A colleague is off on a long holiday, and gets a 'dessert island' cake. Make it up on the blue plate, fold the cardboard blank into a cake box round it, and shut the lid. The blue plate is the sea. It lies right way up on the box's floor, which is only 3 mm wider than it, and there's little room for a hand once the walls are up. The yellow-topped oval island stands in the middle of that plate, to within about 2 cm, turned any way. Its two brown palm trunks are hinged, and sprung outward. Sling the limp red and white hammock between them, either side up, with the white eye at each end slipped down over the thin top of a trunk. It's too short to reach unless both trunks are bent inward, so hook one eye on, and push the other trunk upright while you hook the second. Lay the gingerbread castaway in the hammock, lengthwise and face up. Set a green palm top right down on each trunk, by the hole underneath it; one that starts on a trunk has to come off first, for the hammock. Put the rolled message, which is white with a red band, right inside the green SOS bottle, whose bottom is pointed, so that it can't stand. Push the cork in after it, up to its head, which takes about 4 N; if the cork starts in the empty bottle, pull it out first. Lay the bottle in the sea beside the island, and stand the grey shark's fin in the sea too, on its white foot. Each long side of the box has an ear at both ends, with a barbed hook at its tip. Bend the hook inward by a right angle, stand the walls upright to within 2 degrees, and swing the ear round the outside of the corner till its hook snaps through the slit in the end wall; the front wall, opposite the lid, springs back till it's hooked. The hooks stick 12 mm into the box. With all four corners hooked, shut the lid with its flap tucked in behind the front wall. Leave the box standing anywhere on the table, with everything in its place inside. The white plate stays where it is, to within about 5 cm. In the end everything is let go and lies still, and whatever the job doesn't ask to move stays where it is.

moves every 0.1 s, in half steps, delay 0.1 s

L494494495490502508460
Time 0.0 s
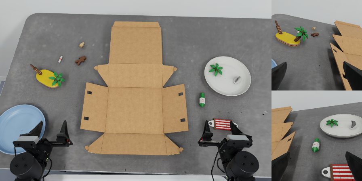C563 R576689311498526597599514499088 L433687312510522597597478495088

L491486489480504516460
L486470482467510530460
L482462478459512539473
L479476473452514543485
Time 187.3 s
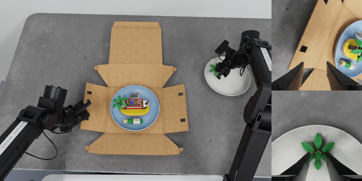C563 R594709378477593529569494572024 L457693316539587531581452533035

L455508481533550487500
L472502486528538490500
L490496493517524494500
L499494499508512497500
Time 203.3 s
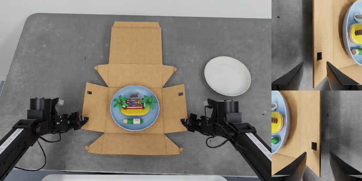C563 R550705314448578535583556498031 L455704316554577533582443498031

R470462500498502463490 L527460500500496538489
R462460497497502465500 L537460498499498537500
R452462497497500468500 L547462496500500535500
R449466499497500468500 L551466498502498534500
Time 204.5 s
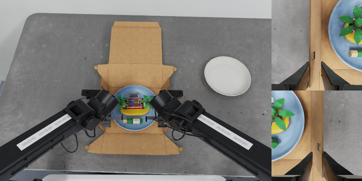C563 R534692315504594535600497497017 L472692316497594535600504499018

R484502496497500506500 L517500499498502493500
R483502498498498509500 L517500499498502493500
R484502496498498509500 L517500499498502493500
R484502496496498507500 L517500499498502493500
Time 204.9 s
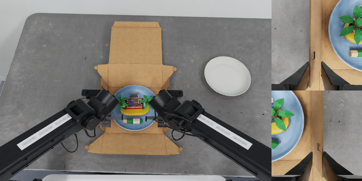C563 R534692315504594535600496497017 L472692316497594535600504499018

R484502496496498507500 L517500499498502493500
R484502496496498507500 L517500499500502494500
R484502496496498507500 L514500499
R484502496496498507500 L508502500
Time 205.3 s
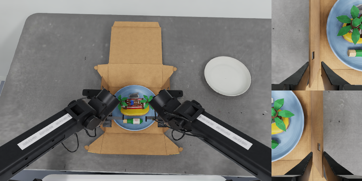C563 R534692315504594535600496497017 L473692316498594535600503498018

R484502496496498507500 L507502498
R484502496496498507500 L508502500
R484502496496498507500 L506502500
R484502496498498509500 L506502500
R487502496497498506500 L506502500
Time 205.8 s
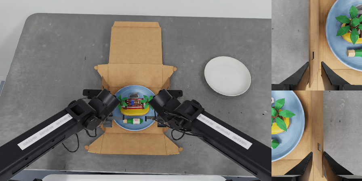C563 R533692315504594534600497497017 L473692316498594535600503498018

R490502496 L506502500
R491502498 L506502500
R491502498 L506502500
R493502496
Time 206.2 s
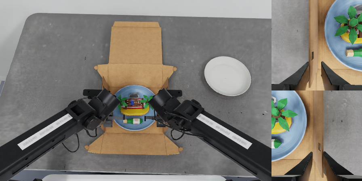C563 R533692315503594534600498497017 L473692316499594535600501498018

R494502497
R494502497
R494502497
R494502497
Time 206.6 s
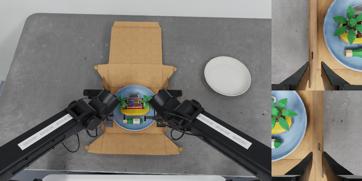C563 R533692315503594534600498497017 L474692316500594535600501498018

R494502497500500503483 L497500500500500500482
R494502497500500503483 L497500500500500500482
R497502497499500501495 L499500499500500500494
R504502498 L496500499
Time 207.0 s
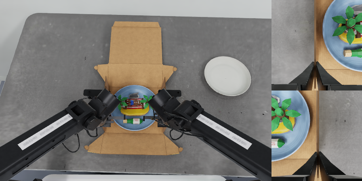C563 R531692315500594534600501498003 L474692316501594535600500498003

R506502497 L496500499
R506502497 L496500499
R506502497 L496500499
R506502497 L496500499
R506502497 L496500499
R506502497 L496500499
R506502497 L496500499
R506502497 L496500499
R506502497 L496500499
R506502497 L496500499
R506502497
R504502498
R504502498
R504502498
R504502498
R503502500
hold
R504502498
R504502498
R504502498
R504502498
R504502498
R503502500
R503502500
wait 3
R503502500501500499518 L500500500500500500534
R503500500501500499518 L500500500500500500534
R503498503501500499512 L500500503501500501524
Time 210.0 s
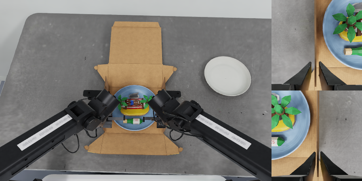C563 R531694312500595531600500499018 L474693315501594533600500497030

R501490514507502501500 L502498507503498500506
R501488514507502501500 L502498507
R501488517507502501500 L503498508
R502488515507502501500 L503498508
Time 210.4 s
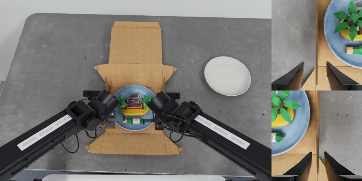C563 R531694312500595530600500499019 L474693315501594533600500497035

R502490515507502501500 L503498508
R501490514507502501500 L503498508
R500470508507502501500 L503498508
R500450500508502500500 L503498508
R528448485503486500500 L503476500
R558460475494470497500 L501452490
R574480473490460496500 L503458470509524508500
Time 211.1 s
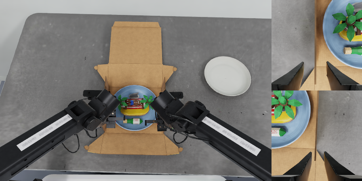C563 R534688309498596529600501504019 L474690315501594534600500498035

R572496474487454496500 L504478455514546518500
R556500483491460498500 L505502450517560526500
R538496494499470499500 L506512454518564527500
R519492503503484500500 L508516459521564525500
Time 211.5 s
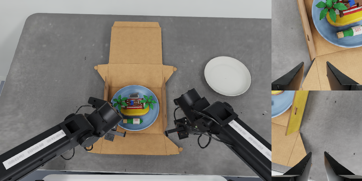C563 R547688302494598516595501530019 L476688305503591542593514465035

R508492510506492500500 L511514461522566523500
R502492513507498501500 L514514461522566523500
R502492513507500501500 L514514461521566525500
R501490514508500500500 L512514460521566525500
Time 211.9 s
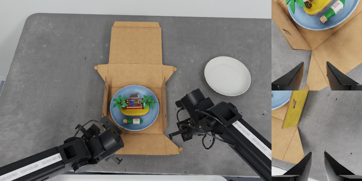C563 R548688302493599515594501533019 L477691297508587549571530436035

R501490514508500500500 L514514458522566523500
R501490514508500500500 L515514457522566523500
R502490515508502500500 L515514457521566525500
R502490515508502500500 L512512463519558520500
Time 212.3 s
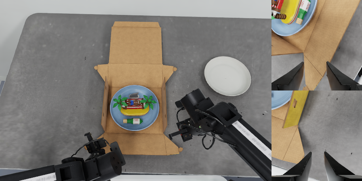C563 R548688302493599515594501533019 L480695286519582555527549417035

R502490515508500500500 L511512467516552518500
R502490515508500500500 L510508477513538512500
R502490515508502500500 L508504485509526508500
R502490515508502500500 L505500494504512504500
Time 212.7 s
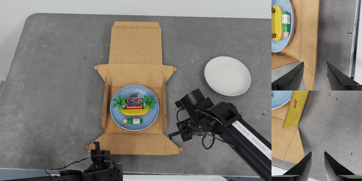C563 R548688302493599515594501533019 L481697282526579555501557418035

R502490515508500500500
R502490515508500500500
R502490515508502500500
R502490515508502500500
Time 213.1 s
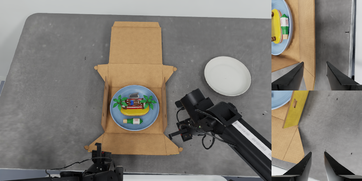C563 R548688302493599515594502533019 L481697281527579555497558418035

R502490515508502500500
R502490515508502500500
R502490515508500500500
R502490515508502500500
R503490514508502500500
R503490514508502500500
R502490515508502500500
R502490515508502500500
R503490514508502500500
R503490514508502500500
R503490514508500500500
R502490515508502500500
R502490515508502500500
R503490514508502500500
R503490514508502500500
R502490515508502500500
R503492514508502500500
R503490514507502501500
R502490515508502500500
R501490514508500500500
R501490514508500500500
R502490515508502500500
R502490515508502500500
R502490515508502500481 L505514513
R502490515508502500481 L510528525500500497500
R502490515508502500493 L513534528
R502492513507500501500 L515530525
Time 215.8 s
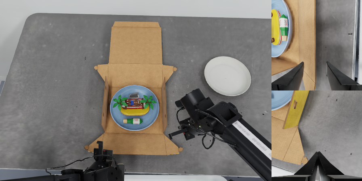C563 R548688302493598516594501533000 L482700284527579555497558418035

R502496507 L514526521
R502498504 L509524517
L506514508
L503506503
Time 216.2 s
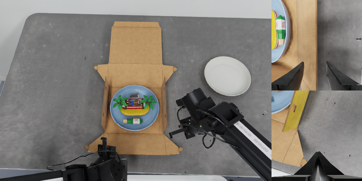C563 R548687303493598518595501533000 L484705288528579555497558419035

hold
hold
hold
hold
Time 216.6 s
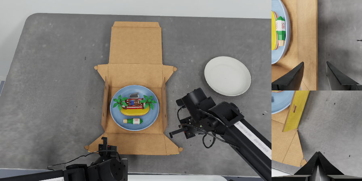C563 R548687304493598519594501533000 L485705288528579555497558419035

hold
L499486510486500501475
L498470520473500500475
L501458528465502500486
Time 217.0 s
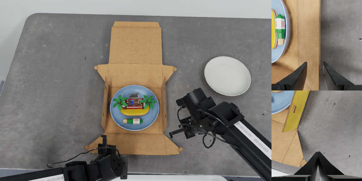C563 R548687304493598519594501533000 L484704289528582550498553415019

L500458535462504503500
L499464543459504503500
L499470543459504503500
L498476544459504503500
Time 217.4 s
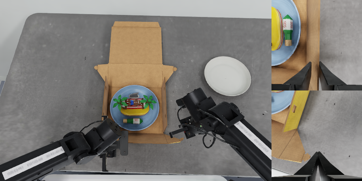C563 R548687304493598519594501533000 L485696297528592528499529404012

L498482547458504502500
L496490537466504502500
L497494527472504501500
L496496510485504502500
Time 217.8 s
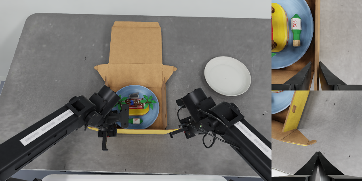C563 R548687304493598519594501533000 L485692307527596503498503400012

L497498503493502502500
hold
hold
L499498499500502500489
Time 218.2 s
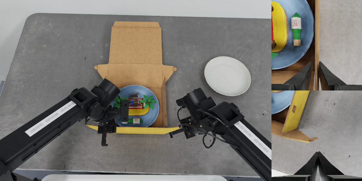C563 R548687304493598519594501533000 L485692307527596500498501400012

L499498499500502500489
hold
hold
hold
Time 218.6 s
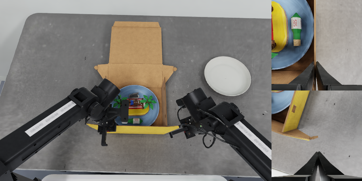C563 R548687304493598519594501533000 L485692308527596500497501400003

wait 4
R499518510500502500500
R497536521
R495546520
R494544513
R491526516
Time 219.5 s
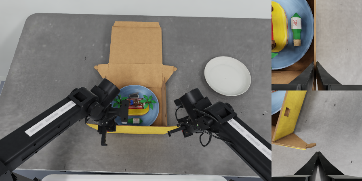C563 R548695306494598518595500532000 L485692308527596500497501400003

R487508523
R481500523
R480498519
R481500512
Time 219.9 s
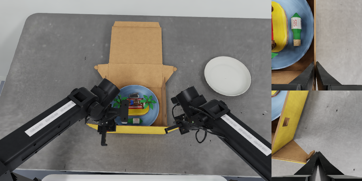C563 R545696310493598519595500533000 L485692308527596500497501400003

R482500508
R494500500
R503500494
R509498476
